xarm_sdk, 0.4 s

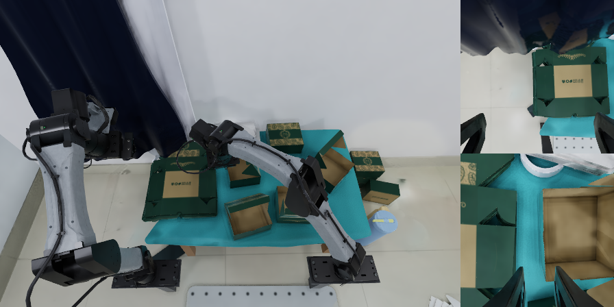R 338 60 132, 31 -1 -95, 12 -99 5, 30. L 276 356 318, 45 -2 -89, 0 -100 2, 98. Camera -131 30 903, 55 1 -84, -2 -100 -2
right.set_servo_cartesian([338.0, 59.9, 132.1, 177.1, -18.0, 7.7])
right.set_gripper_position(256)
left.set_servo_cartesian([276.2, 355.6, 318.1, 178.9, -26.9, 0.4])
left.set_gripper_position(850)

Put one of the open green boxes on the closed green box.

right.set_servo_cartesian([348.2, 63.0, 110.4, 179.5, -16.8, 8.0])
right.set_gripper_position(251)
left.set_servo_cartesian([276.2, 355.6, 318.2, 178.9, -26.9, 0.3])
